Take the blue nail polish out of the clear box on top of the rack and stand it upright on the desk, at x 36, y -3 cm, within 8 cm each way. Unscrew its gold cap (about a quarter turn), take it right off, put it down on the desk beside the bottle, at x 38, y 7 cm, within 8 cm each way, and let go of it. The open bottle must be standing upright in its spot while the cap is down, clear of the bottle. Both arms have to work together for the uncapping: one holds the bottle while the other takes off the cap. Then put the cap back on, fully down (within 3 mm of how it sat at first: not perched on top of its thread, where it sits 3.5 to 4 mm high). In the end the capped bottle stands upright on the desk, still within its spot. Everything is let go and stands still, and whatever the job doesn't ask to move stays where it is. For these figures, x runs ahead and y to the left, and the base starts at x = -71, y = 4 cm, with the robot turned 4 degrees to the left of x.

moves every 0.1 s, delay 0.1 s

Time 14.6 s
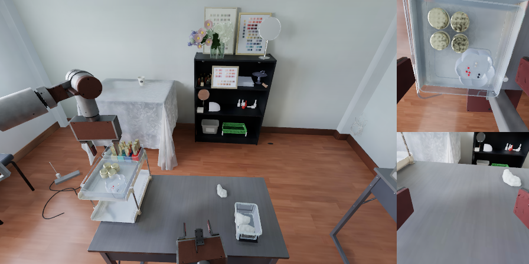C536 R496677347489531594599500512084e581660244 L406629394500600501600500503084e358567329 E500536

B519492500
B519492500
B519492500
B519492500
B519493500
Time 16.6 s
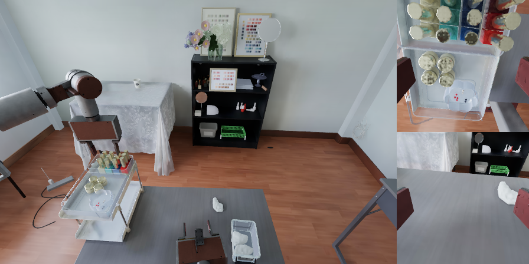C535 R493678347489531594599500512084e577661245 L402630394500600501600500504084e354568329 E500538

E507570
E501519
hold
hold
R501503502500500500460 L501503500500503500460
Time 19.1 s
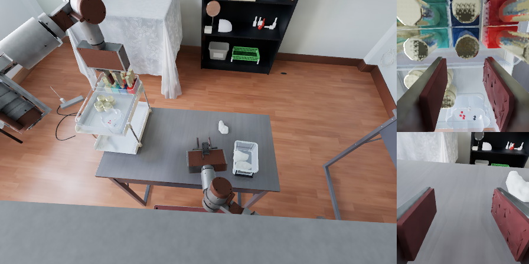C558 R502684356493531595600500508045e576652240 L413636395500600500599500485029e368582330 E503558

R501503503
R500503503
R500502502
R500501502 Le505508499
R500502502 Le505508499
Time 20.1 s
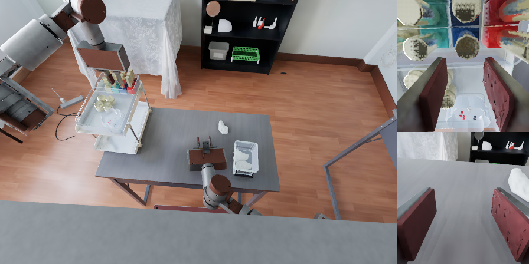C558 R502686359493530595600500507045e575652242 L413636395500600500599500485029e370584330 E503558

R500502502
Le504506499
R500501501 Le505507499
R500502502
R500502502
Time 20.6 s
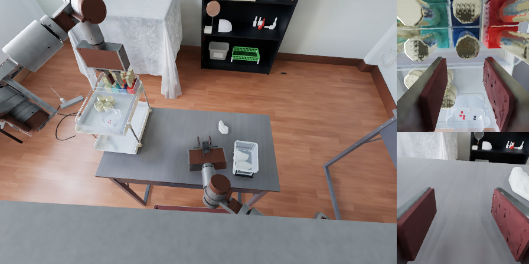C558 R502687360493531595600500507045e575652242 L413636395500600500599500485029e371586330 E503558

hold
hold
hold
hold
hold
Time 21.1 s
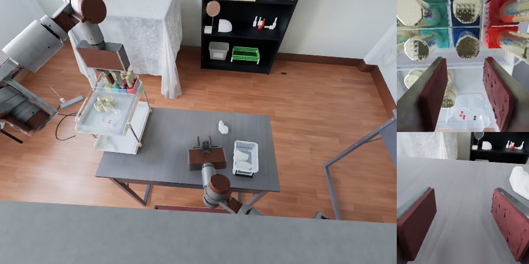C558 R502687360493530595600500507045e575652243 L413636395500600500599500485029e371586330 E503558

hold
L501500501
L502499502
L502499504
L502500505
L502500504
L501501504
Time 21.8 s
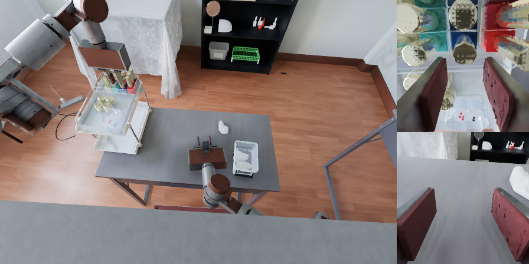C558 R502687360493530595600500507045e575652243 L414636396500600500599500485029e372585331 E503558

L501502504
L501502503e507504500
L501502503e507505500
L501501503
hold
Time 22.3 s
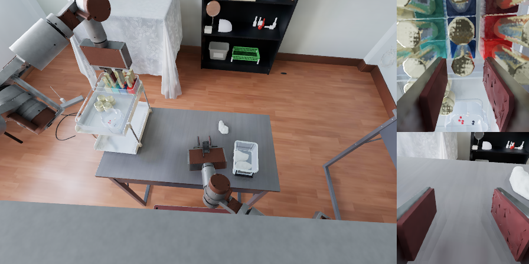C558 R502687360493530595600500507045e575652243 L414637398500600500599500485029e375586331 E503558

L500501501
L500502502
L500502502
L500502502
L501503502
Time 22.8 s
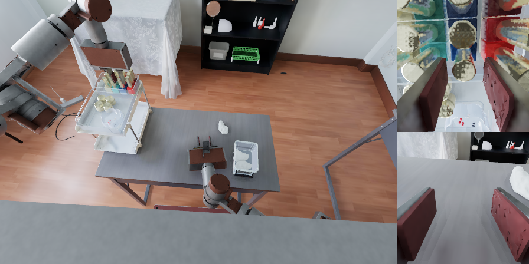C558 R502687360493530595600500507045e575652243 L414638398500600500599500485029e375586331 E503558

L501502502
hold
L500501501e506505499
L500502502e506506499
L501502501
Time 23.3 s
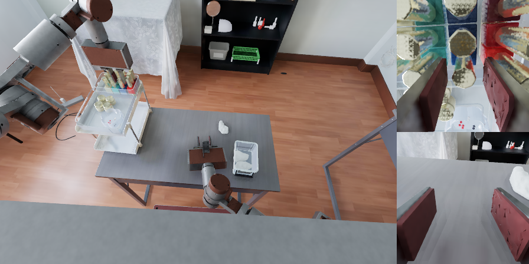C558 R502687360493530595600500507045e575652243 L415638399500600501599500485029e377586331 E503558

L500502501500501500471
L500501501500501500471
L500500500500500500484
L499500500500500500484
L499500500500500500484
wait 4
L500497500
L500493500
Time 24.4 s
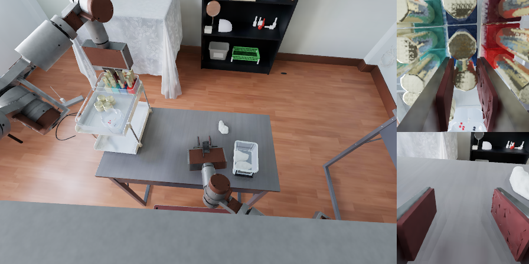C558 R502687360493530595600500507045e575652243 L415639400500600501599500484017e377587331 E503558

L500490500
L500488500
L500487501
L500486501
L501486500
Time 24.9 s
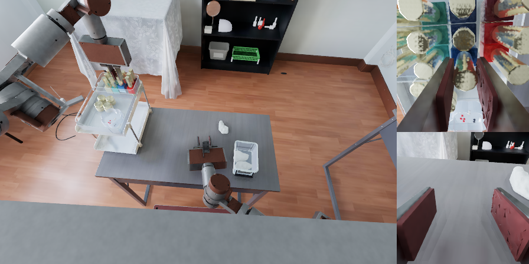C558 R502687360493530595600500507045e575652243 L414634399500600500599500484017e378584332 E503558

L500487500
L500487500e506498502
L500487500e507498502
L501487500
L500487501
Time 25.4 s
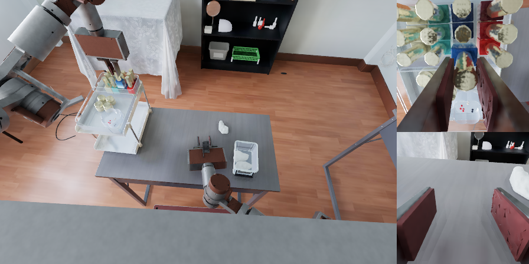C558 R502687360493530595600500507045e575652243 L414627399500600500599500484017e379582333 E503558

L500487501
L501487500
L500487500
L500487500
L500487500e508496502
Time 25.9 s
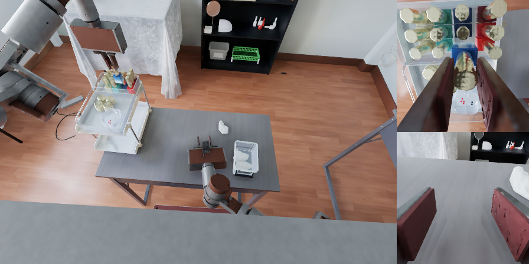C558 R502687360493530595600500507045e575652243 L414620399500600500599500484017e380578334 E503558

L500487500e509497502
L502487500
L502487501
L504488500
L506489499
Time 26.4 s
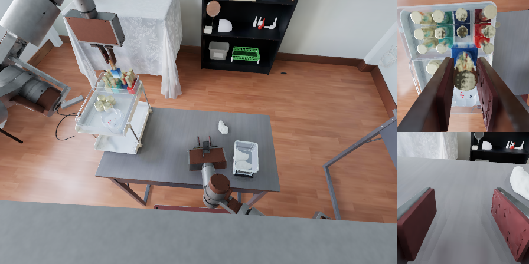C558 R502687360493530595600500507045e575652243 L415614399500600500599500484017e383576335 E503558

L507489499
L507489499
L507489499e513498502
L507489499e514499502
L509490499
